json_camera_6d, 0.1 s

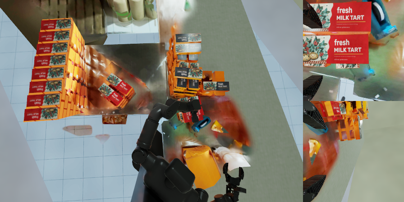R 676 513 1196, 28 -88 39, 95 30 -1, 105. L 336 79 1384, 0 16 99, -98 21 -3, 105. Camera 1615, 0 -16 -99
{"right": {"position": [0.676, 0.513, 1.196], "rotation": [0.109, -0.372, -0.922, 0.952, 0.305, -0.010], "gripper": 0.105}, "left": {"position": [0.336, 0.079, 1.384], "rotation": [0.215, 0.964, -0.155, -0.977, 0.213, -0.030], "gripper": 0.105}}

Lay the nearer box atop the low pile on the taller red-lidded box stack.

{"right": {"position": [0.676, 0.513, 1.196], "rotation": [0.109, -0.372, -0.922, 0.952, 0.305, -0.010], "gripper": 0.105}, "left": {"position": [0.339, 0.083, 1.404], "rotation": [0.219, 0.963, -0.156, -0.976, 0.217, -0.029], "gripper": 0.105}}
